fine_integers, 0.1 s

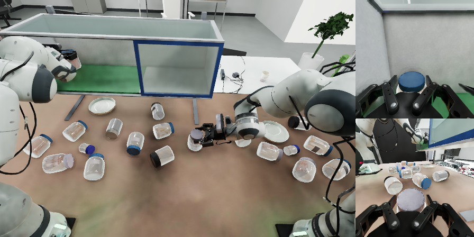R 456 -73 95, 14 93 -34, 99 -14 0, 88. L 887 724 351, 99 0 -11, 0 -100 1, 87. Camera -144 34 822, 71 -1 -71, 2 -100 3
45607,-7297,9475,-15866,-13699,-11099,8780,88705,72372,35136,23337,73,20974,8698

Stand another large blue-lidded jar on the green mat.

45501,-7359,10058,-15795,-13629,-11151,8780,88583,72221,35262,23314,-6,20949,8741
